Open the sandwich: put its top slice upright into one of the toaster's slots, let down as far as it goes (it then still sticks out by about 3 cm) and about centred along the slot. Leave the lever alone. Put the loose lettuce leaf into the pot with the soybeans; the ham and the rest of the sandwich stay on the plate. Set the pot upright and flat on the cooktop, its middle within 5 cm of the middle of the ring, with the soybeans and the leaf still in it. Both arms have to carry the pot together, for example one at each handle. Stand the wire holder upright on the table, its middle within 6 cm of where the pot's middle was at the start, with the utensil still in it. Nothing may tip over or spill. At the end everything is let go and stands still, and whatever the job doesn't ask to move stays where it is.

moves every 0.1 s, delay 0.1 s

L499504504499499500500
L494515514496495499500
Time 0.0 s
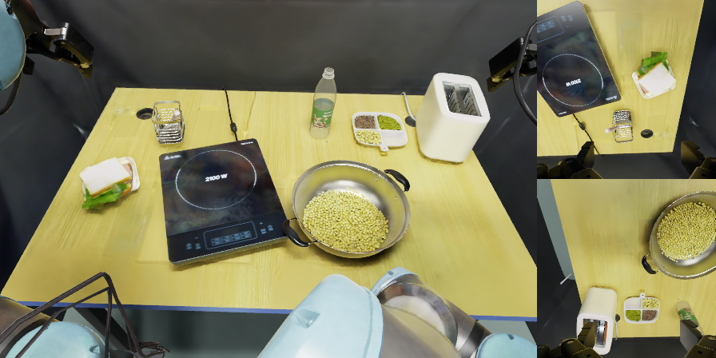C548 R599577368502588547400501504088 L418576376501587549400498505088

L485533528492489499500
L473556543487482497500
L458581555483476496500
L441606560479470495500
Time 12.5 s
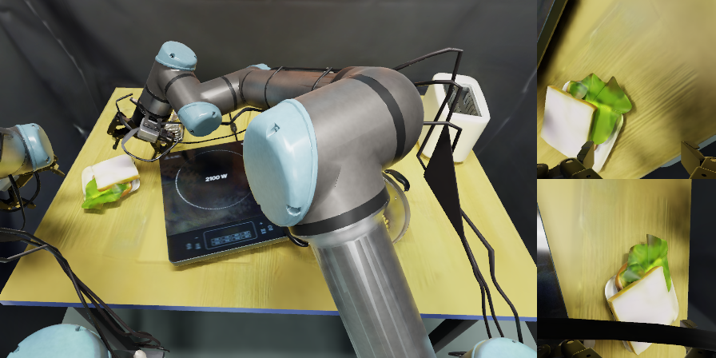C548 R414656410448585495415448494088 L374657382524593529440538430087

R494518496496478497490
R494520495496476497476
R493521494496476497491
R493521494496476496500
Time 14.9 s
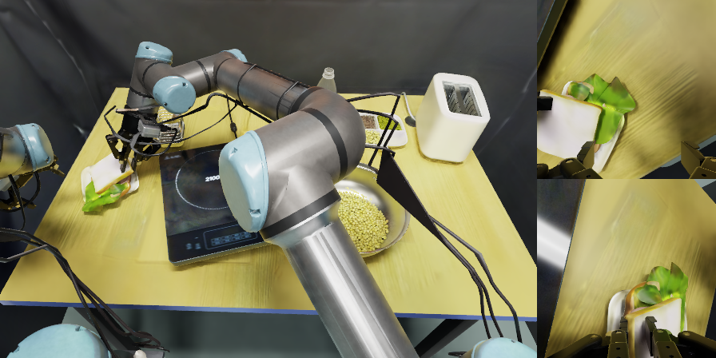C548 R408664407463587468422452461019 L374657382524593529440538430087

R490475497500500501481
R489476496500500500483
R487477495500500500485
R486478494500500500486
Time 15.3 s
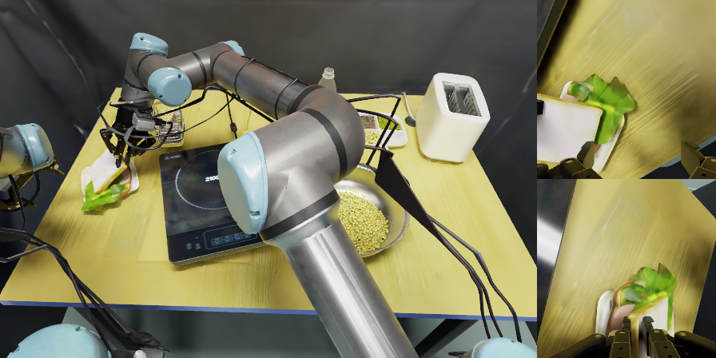C548 R406659406462587468422451461014 L374657382524593529440538430087

R486481493500500500487
R486483493500500500488
R485483493500500500489
R486482493
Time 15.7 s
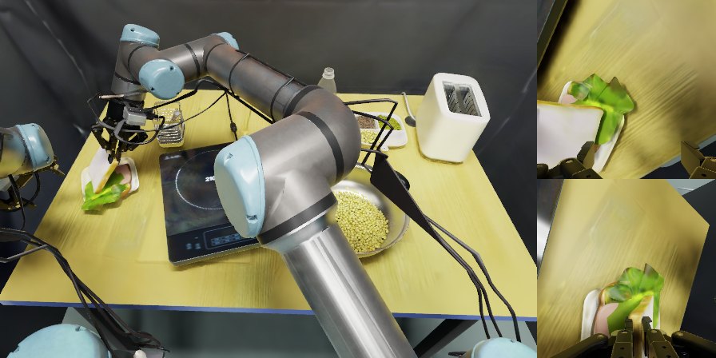C548 R403654404462587468422451461011 L374657382524593529440538430087

R486482494
R489480495
R491479496
R494478497
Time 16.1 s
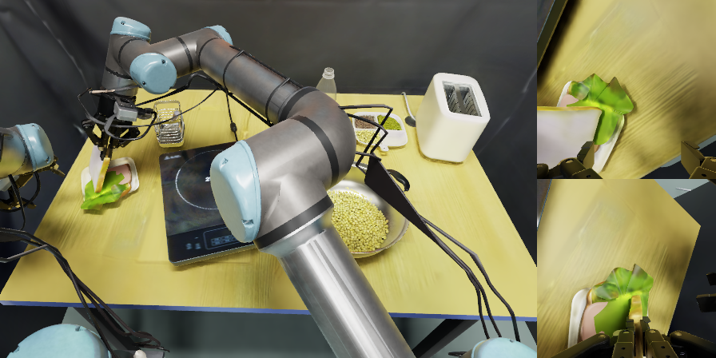C548 R400649403462587468422451461009 L374657382524593529440538430087

R496477497
R498477498
R499476499
R499482499
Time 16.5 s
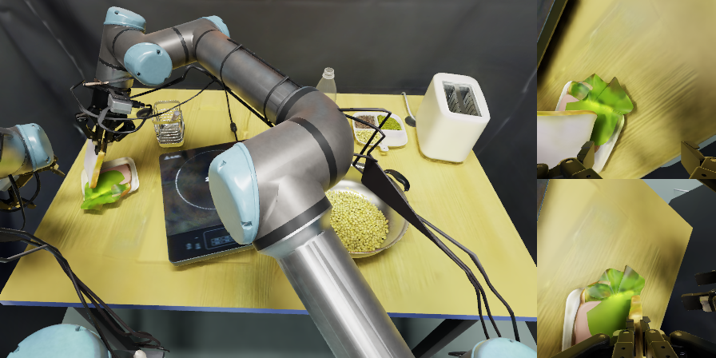C548 R399644403462587468422451461009 L374657382524593529440538430087

R499487499
R499493499
R499496499
hold
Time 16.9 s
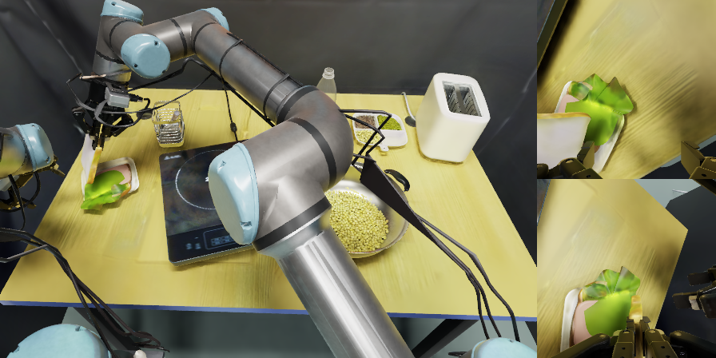C548 R399641403462587468422451461009 L374657382524593529440538430087

hold
hold
hold
hold
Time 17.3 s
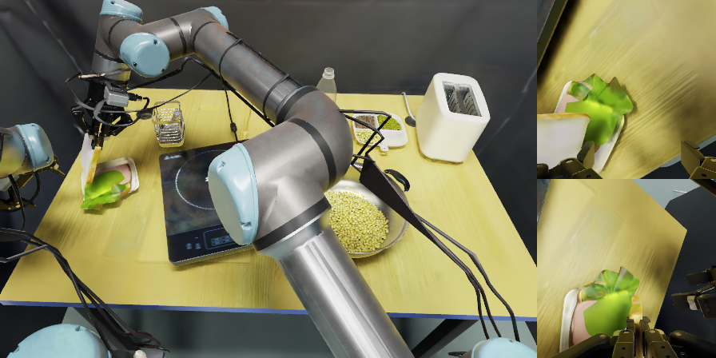C548 R399641403462587468422451461009 L374657382524593529440538430087

R506497503
R521486509501502499492
R546469518502504497493
R577447527503507496493
R607429530504509494492
R592440523504508495492
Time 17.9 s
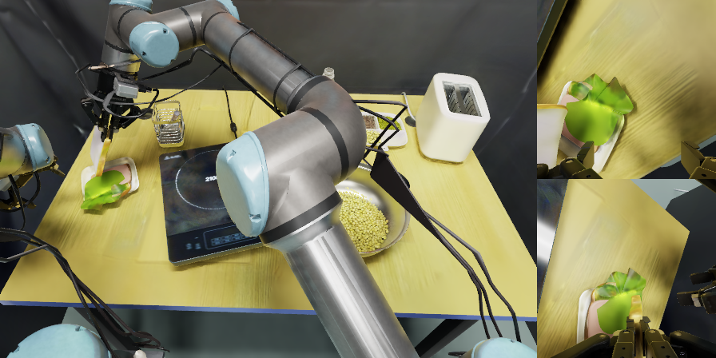C548 R414631408463588471419455464009 L374657382524593529440538430087

R613432518504509494492
R632429508504511493493
R609443503503509494493
R628439492503510493493
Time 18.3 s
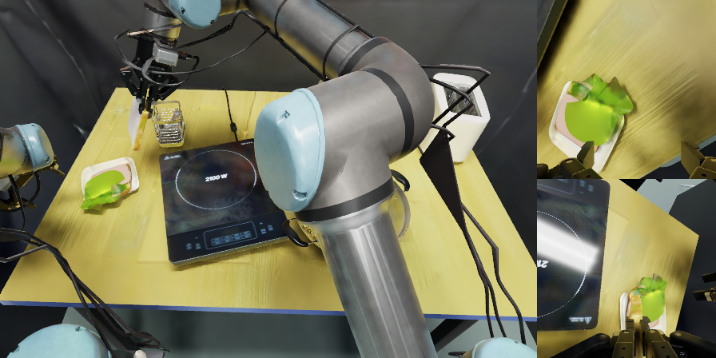C548 R442615412466591477414460469009 L374657382524593529440538430087

R595456490502508495493
R614454478503509493493
R627455465503510492492
R604465468502509494492
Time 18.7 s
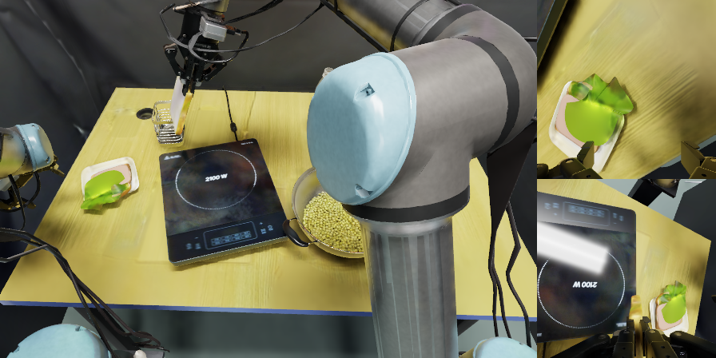C548 R464606409469593480410464474009 L374657382524593529440538430087

R612468457502509493493
R609474449502510493492
R606479443501509493492
R594485444501509493492
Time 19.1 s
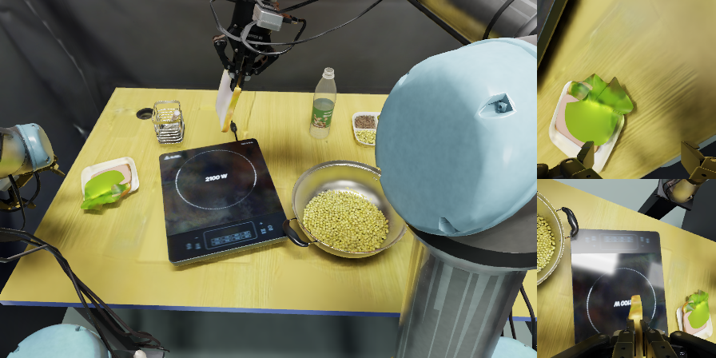C548 R491598398473595484406470481009 L374657382524593529440538430087

R572491454501507495492
R547495468501505496492
R527498480500503498492
R515499489
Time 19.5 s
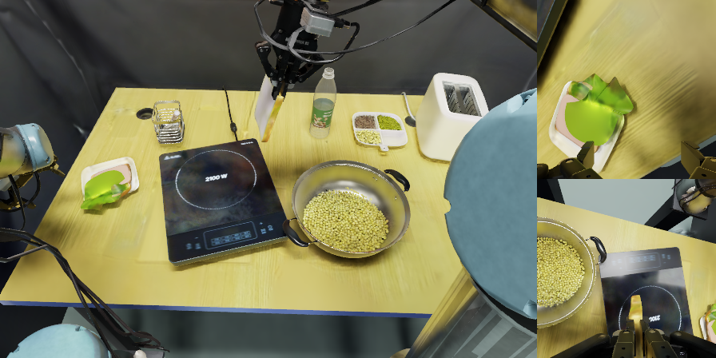C548 R507596388476596486404474486009 L374657382524593529440538430087

R507499494
R504499497
R503499499
R502499499
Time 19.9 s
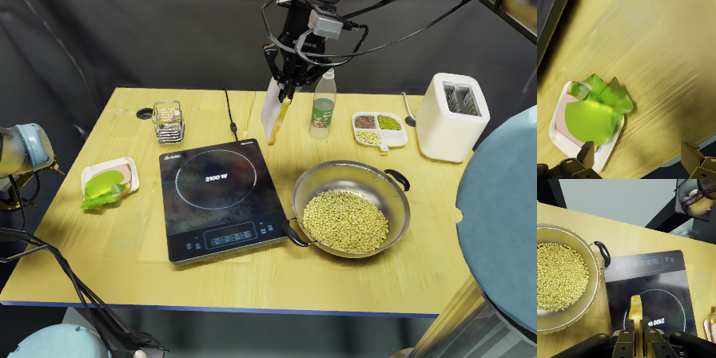C548 R509596387476596486404474487009 L374657382524593529440538430087

hold
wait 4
R508501512501501499492
R535503541503504497492
R578507581505508495492
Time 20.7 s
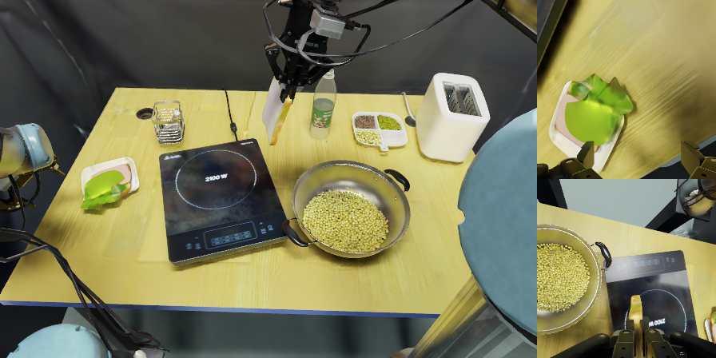C548 R511595388477596486404475487009 L374657382524593529440538430087

R574507577504508495492
R619511605506512492492
R596509581504510494492
R645514600505513491492
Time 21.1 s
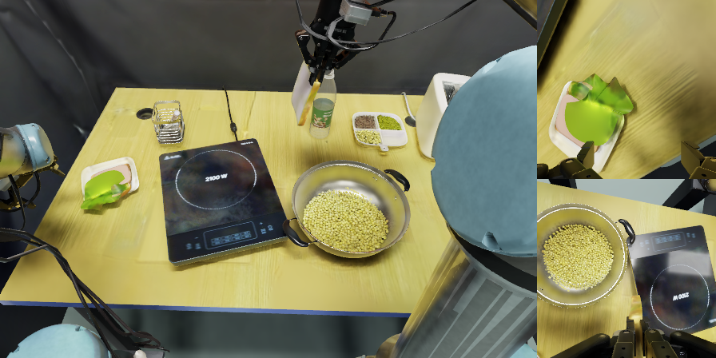C548 R532597409481598492402480494009 L374657382524593529440538430087

R617512575504510493492
R591509555503508494492
R633514563503511492492
R606512548502509494492
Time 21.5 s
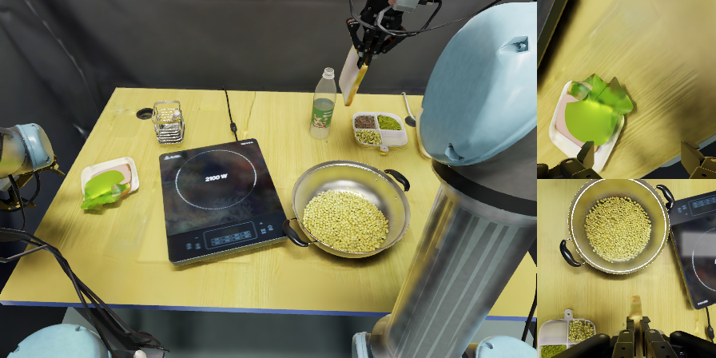C548 R559600427486599497401486502009 L374657382524593529440538430087

R661518557502513491492
R629515543501510493492
R599512530501507494492
R624515527500509493492
